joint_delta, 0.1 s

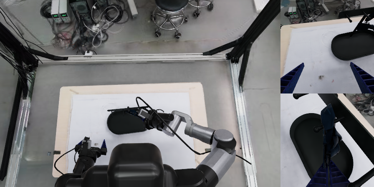R joints -47 -51 72 -96 -59 25 -97, 373 -44 133, 29 62 -73, 90 -43 0, 5. L joints 50 18 -12 -140 10 28 92, 239 219 208, 80 -12 -59, -14 -99 1, 103. Camera 75 -47 1469, 32 0 -95, -3 -100 -1

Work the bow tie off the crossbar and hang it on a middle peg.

R499500503503491492494520
